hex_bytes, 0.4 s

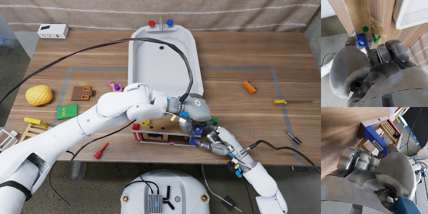R 126 753 260, -96 26 9, -9 -1 -100, 18, tips -46 -148 232, -45 -173 232, -20 -142 134, 1 -143 131, 21 -149 123. L 120 684 259, 3 100 -3, 83 -1 56, 30, tips -66 146 219, -66 187 220, -32 149 122, -11 150 120, 9 156 112. Camera 845, -1 89 46, 100 1 0

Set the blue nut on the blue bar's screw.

800800800800800800FFF80080080080080080080080080080080080080080080080A81180D80A800B4AFFF800800800800800800800800800800800800800800800
